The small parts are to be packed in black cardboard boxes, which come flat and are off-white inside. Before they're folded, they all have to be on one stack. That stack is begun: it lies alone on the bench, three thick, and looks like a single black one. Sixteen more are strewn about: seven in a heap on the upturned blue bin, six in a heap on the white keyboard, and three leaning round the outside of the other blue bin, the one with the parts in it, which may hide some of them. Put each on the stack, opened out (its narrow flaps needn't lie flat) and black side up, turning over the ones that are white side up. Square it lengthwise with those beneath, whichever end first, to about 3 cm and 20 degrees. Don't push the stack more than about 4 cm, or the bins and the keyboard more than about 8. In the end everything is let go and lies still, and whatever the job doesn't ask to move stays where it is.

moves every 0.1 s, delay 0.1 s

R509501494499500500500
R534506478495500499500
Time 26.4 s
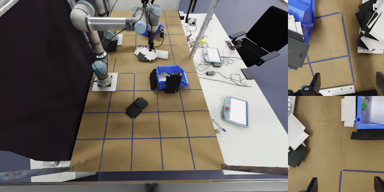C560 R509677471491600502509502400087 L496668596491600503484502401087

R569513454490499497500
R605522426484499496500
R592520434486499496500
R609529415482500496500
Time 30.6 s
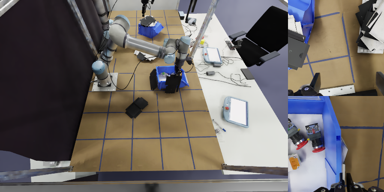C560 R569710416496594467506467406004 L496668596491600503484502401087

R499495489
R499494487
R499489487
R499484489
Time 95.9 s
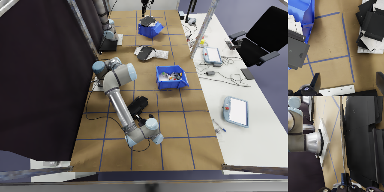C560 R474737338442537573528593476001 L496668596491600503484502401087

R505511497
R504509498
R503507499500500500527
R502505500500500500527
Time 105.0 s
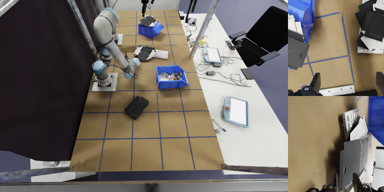C560 R479744512542546578522411541029 L496668596491600503484502401087

R510510517499500501505
R510510518
R510511519
R511512519
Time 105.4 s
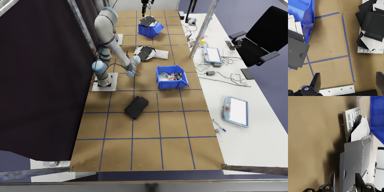C560 R481746516541547578522412542035 L496668596491600503484502401087

R511512520
R510511517
R507509514
R506507510
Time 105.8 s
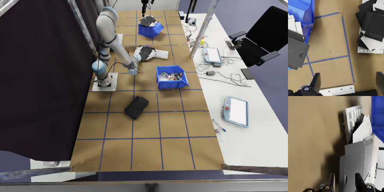C560 R483748520541547578522412542036 L496668596491600503484502401087

R504505508500500500480
R503504506500500500480
R502503505500500500480
R502502504
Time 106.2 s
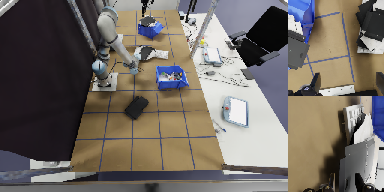C560 R484750523541547578522412542032 L496668596491600503484502401087

R501497502503500499484
R500491500505500498500
R499485500507500496495
R499481499508500496495
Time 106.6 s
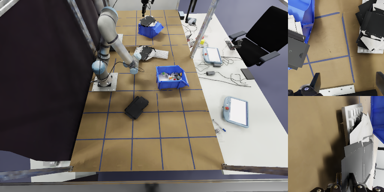C560 R485749523542546579521411540015 L496668596491600503484502401087

R500479500509500495494
R500478501509500495495
R500477502510500495494
R501477503510500495495
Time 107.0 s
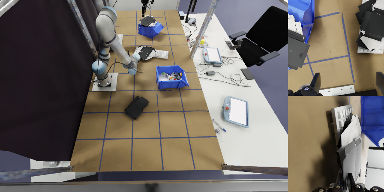C560 R485744523544538581518408534010 L496668596491600503484502401087

R501478503510499495495
R501479504510499495500
R501483503507499496493
R500488502505500497494
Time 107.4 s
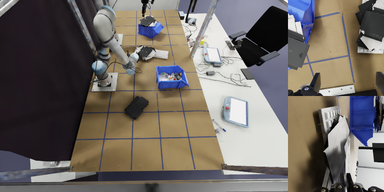C560 R485739524545529584514404526006 L496668596491600503484502401087

R499486500505500497495
R499484499506500497495
R498482498506500497500
R498480497508500496500
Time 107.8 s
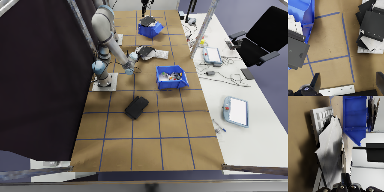C560 R485735524546524586511403521001 L496668596491600503484502401087

R497478496508500496500
R497479496508500496500
R498484497506500497499
R498490498504500498499
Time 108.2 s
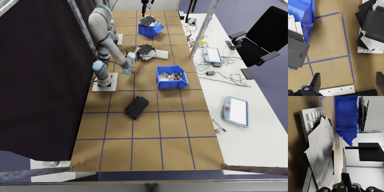C560 R485730523546517587508401515001 L496668596491600503484502401087

R499495499
R499498500
hold
hold
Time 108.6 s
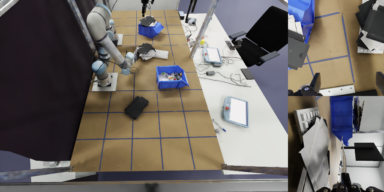C560 R485728523547514587507401512001 L496668596491600503484502401087

hold
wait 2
R502499498
R508496492501500499499
R517491482503500499499
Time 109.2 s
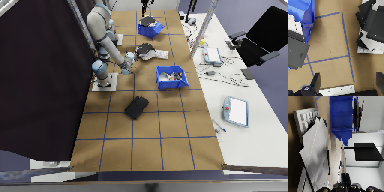C560 R484728523547514587507401512001 L496668596491600503484502401087

R528485468505500497499
R537480452507500497499
R542476436508500496499
R544473419509500495499
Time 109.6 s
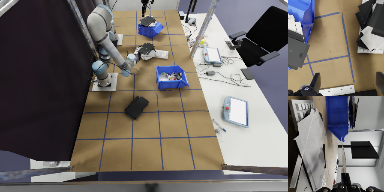C560 R490725516547510588505400508001 L496668596491600503484502401087

R542472402508500494499
R536473387508499494499
R526476373506499494499
R516483399504499495499
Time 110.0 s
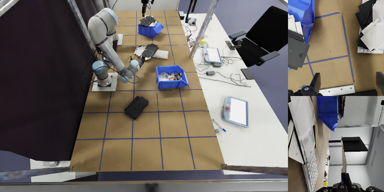C560 R501718495547501588500400501001 L496668596491600503484502401087

R504486392502498496499
R492490386500498496499
R479492374499498497499
R480495399499498498499
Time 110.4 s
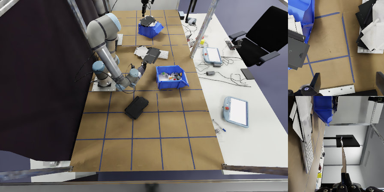C560 R503714468545497589496400498001 L496668596491600503484502401087

R469498395497498499499
R458501395496498500499
R447504391495498501499
R438506393495498502499
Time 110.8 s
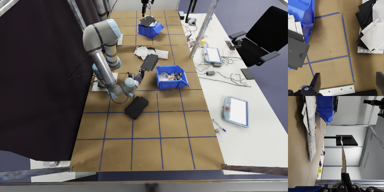C560 R497713442544498590495400500001 L496668596491600503484502401087

R434508401495498503499
R436508415495498504499
R444507432496499504499
R457506451497499503499
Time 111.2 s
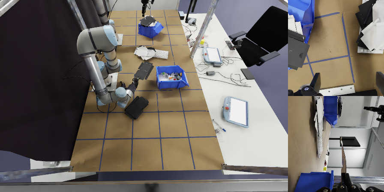C560 R482714418542502591497400504001 L496668596491600503484502401087

R472504469498499502499
R483503482
R491501490
R496501494
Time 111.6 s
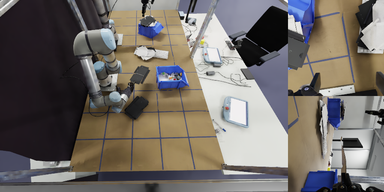C560 R474716409541505591499400506001 L496668596491600503484502401087

R498500497
R500500498
hold
hold
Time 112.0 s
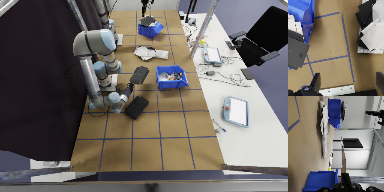C560 R473716408541505591499400506001 L496668596491600503484502401087

R500504482498503502499
R497512438492509506499
R489520380485517512499
R489518389485516511499
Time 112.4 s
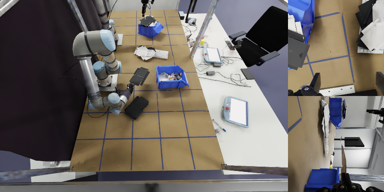C560 R473717402543508590501400509001 L496668596491600503484502401087

R475520352482521514499
R478514387486517511499
R467513372485520513499
R466509387487518511499
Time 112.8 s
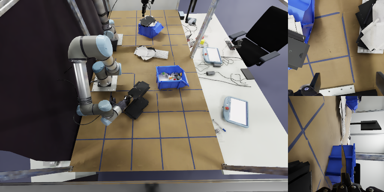C560 R469721371555525580514403521001 L496668596491600503484502401087

R472506415490514509499
R481503444494509506499
R489502469497505503499
R495501485498502501499
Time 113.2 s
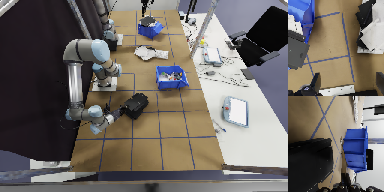C560 R463723349561536570524407527001 L496668596491600503484502401087

R498500493
R499500497
hold
hold
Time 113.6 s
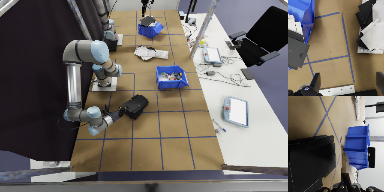C560 R462723346562537569525407528001 L496668596491600503484502401087

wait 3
R500506501
R500512501
R500518502
R500522502
R500524502501501501499
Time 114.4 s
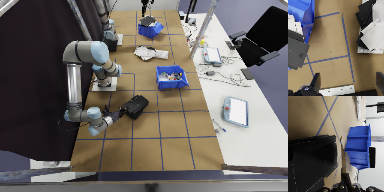C560 R462725346562538569525407528001 L496668596491600503484502401087

R500519502
R499519500
R497519498
R496521496
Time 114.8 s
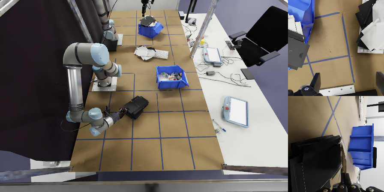C560 R462730347562538569525407528001 L496668596491600503484502401087

R496517497
R496518497
R496519497
R496517497
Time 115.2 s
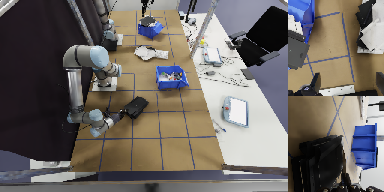C560 R461735346562538568526407528001 L496668596491600503484502401087

R497514498
R498511499
R498508499500500500527
R499506500500500500527
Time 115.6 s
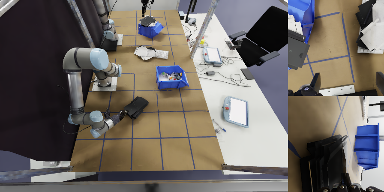C560 R460738345562538569526407528001 L496668596491600503484502401087

R499504500500500500527
R498503499500500500527
R494502495500500500520
R490501491500500500505
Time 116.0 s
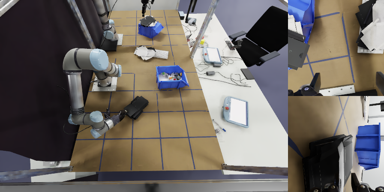C560 R460739345562538568526407528025 L496668596491600503484502401087

R487501486
R488500487
R487500487
R487500487
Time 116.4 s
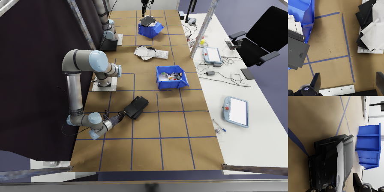C560 R458740342563538568525407528028 L496668596491600503484502401087

R487500486
R487500486
R489495488
R490489490
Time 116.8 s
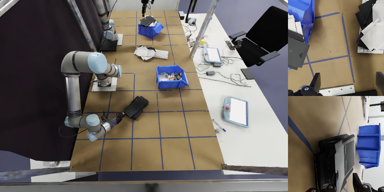C560 R455740339563538568525407528028 L496668596491600503484502401087

R492484492
R493480493
R493477493
R494476494
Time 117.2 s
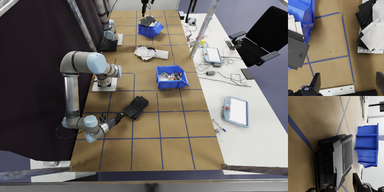C560 R453737337563537568525407528028 L496668596491600503484502401087

R495480495
R496485496
R498491498
R498495498
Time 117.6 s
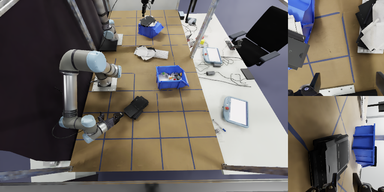C560 R452732336563537568525407528028 L496668596491600503484502401087

R499497499
R499498499
hold
hold
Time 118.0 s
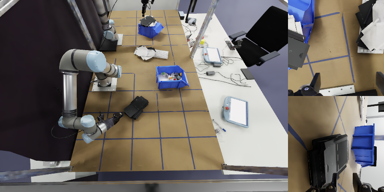C560 R451731335563538568525407528028 L496668596491600503484502401087

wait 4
R504499505502500499500
R514495518507500498500
R528489539516501497500
R545481563526502496500
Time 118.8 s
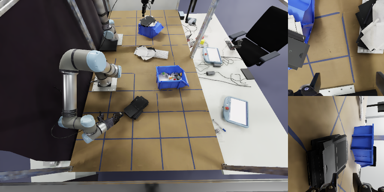C560 R452730337563536569525407526028 L496668596491600503484502401087

R560471586537503496500
R570461605546504497500
R557467585538503498500
R560460594544504501500
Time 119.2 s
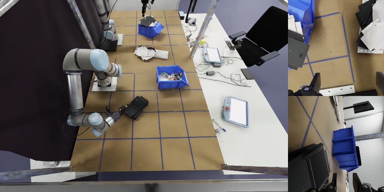C560 R465724355565514575522402500028 L496668596491600503484502401087

R561454600550504505500
R548463580542503505500
R551458588549503510500
R551456593554503515500
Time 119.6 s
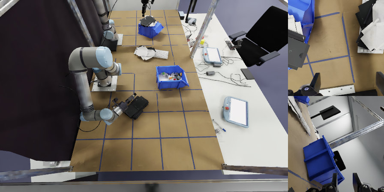C560 R479714377567488573524410463028 L496668596491600503484502401087

R553454602561502521500
R551457607565501528500
R546464607566498533500
R538473604563496537500
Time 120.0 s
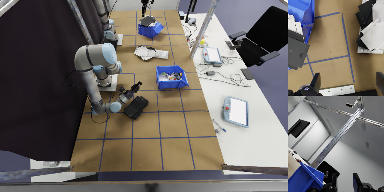C560 R491703401572466560534442426028 L496668596491600503484502401087

R529482599558494538500
R520489592551492537500
R512494582543491534500
R507498568535492529500
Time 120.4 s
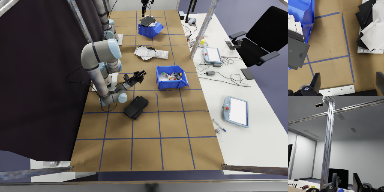C560 R499698425581464545547496412028 L496668596491600503484502401087

R503500551525493522500
R501501533516496514500
R500501520509497508500
R500500511505499504500
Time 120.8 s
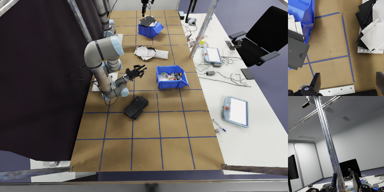C560 R500697438585470542550526417028 L496668596491600503484502401087

R500501506502499502500
R500501503
hold
hold
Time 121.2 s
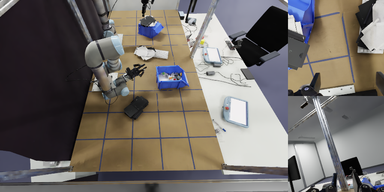C560 R500697440586471542550529419028 L496668596491600503484502401087

hold
R501502504501499502500
R504508514504494506500
R509517529508487513500
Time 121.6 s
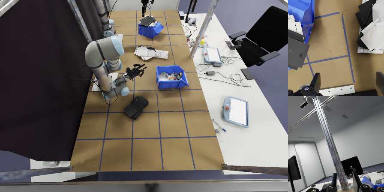C560 R500698440586471543550530419028 L496668596491600503484502401087

R513529549512479522500
R515541569515472531500
R512551589516466541500
R505560606516463549500
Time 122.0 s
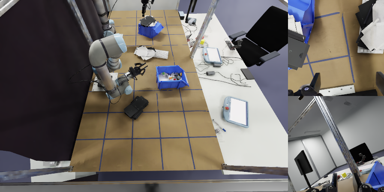C560 R503704451582481554556545431028 L496668596491600503484502401087

R494565619514461555500
R491551594509470544500
R481553598506470547500
R469553599502471549500
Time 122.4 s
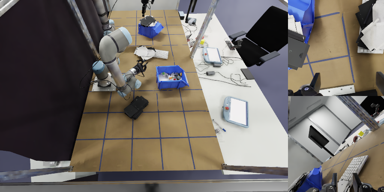C560 R502718477565504576549575455028 L496668596491600503484502401087

R458556605498470553500
R447556604494471554500
R442553596490474550500
R441546582487477544500
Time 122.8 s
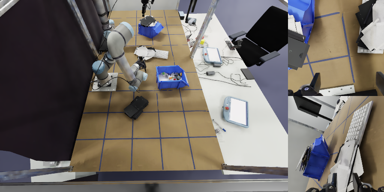C560 R493731501537526589523590463028 L496668596491600503484502401087

R447537565487482536500
R459526546489487526500
R473516528492492516500
R485509516495495509500
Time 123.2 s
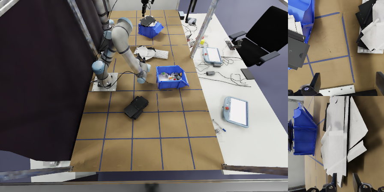C560 R480741518511544589501590456028 L496668596491600503484502401087

R493505508498498504500
R497502503
hold
hold
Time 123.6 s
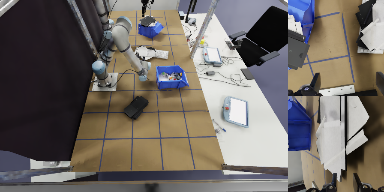C560 R477743521506547588497588453028 L496668596491600503484502401087

hold
R501503506500500500510
R502505511500500500510
R502508516500500500510
